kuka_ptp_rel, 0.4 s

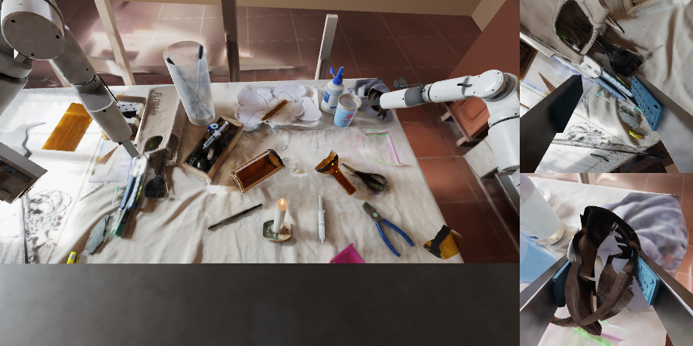R joints -49 62 79 -63 51 64 -25, 704 -392 70, 64 30 -71, 34 -94 -8, 47. L joints -146 -75 139 -99 -56 122 -11, 449 334 159, -1 2 -100, -78 -63 -1, 51. Torso joints 170. Base. Head 0 58. Camera 61 2 645, 53 0 -85, 0 -100 -1

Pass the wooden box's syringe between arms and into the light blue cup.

R: PTP_REL {A1 6.93, A2 4.23, A3 0.91, A4 11.52, A5 -8.49, A6 -5.52, A7 4.43}
R: GRIP(5.2)
L: PTP_REL {A1 -2.91, A2 -14.92, A3 6.69, A4 19.73, A5 9.84, A6 -8.43, A7 -3.97}
L: GRIP(32.1)
